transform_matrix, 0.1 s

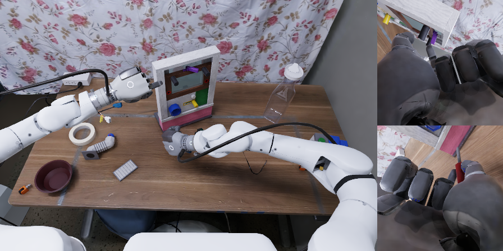R 522 46 144, 78 -10 -62, -3 -99 13, 13, tips -35 -156 229, -33 -176 231, -13 -144 135, 8 -147 132, 29 -154 129. L 599 134 357, 78 -25 -58, 29 -67 68, 30, tips -60 146 225, -60 185 225, -25 147 126, -5 153 128, 13 161 121. Camera -9 17 968, 59 -1 -81, 1 -100 2
right matrix: 0.630 -0.032 0.776 0.522 0.079 -0.991 -0.105 0.046 0.773 0.128 -0.622 0.144; gripper: 0.013; thumb: -0.035 -0.156 0.229; index: -0.033 -0.176 0.231; middle: -0.013 -0.144 0.135; ring: 0.008 -0.147 0.132; little: 0.029 -0.154 0.129
left matrix: 0.559 0.291 0.777 0.599 0.698 -0.670 -0.251 0.134 0.448 0.683 -0.578 0.357; gripper: 0.030; thumb: -0.060 0.146 0.225; index: -0.060 0.185 0.225; middle: -0.025 0.147 0.126; ring: -0.005 0.153 0.128; little: 0.013 0.161 0.121

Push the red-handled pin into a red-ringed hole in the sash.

right matrix: 0.605 0.068 0.794 0.542 0.163 -0.986 -0.039 0.048 0.780 0.153 -0.607 0.171; gripper: 0.000; thumb: -0.035 -0.156 0.230; middle: -0.013 -0.144 0.134
left matrix: 0.601 0.312 0.735 0.582 0.707 -0.636 -0.308 0.160 0.371 0.705 -0.604 0.331; gripper: 0.032; index: -0.060 0.184 0.225
